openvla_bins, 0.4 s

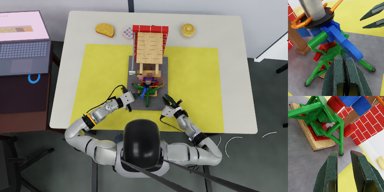R 111 5 995, -53 -74 41, 52 -66 -54, 16. L -27 -6 958, 81 -35 47, 42 91 -4, 0. Camera 1024, 1 -30 -96

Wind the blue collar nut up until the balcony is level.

128 128 128 128 128 128 54 128 128 129 128 128 128 0
